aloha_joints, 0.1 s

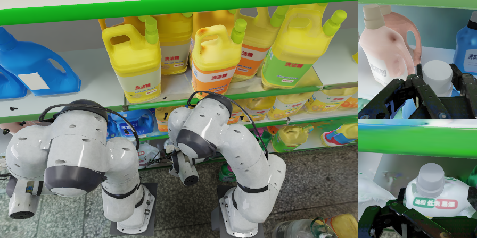R joints 59 37 -1 -145 -140 127 2, 318 69 -70, 75 23 -62, 28 -96 -2, 88. L joints 96 -11 -3 -159 -96 116 -37, 180 675 239, 88 35 -33, 37 -93 2, 43. Camera -183 47 1138, 49 1 -87, 3 -100 1
[1.682, -0.189, -0.060, -2.773, -1.675, 2.025, -0.645, 0.49, 1.032, 0.652, -0.011, -2.533, -2.451, 2.210, 0.030, 1.00]

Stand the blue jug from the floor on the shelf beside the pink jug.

[1.641, -0.257, -0.041, -2.789, -1.685, 2.023, -0.693, 0.03, 1.032, 0.652, -0.011, -2.533, -2.451, 2.210, 0.030, 1.00]
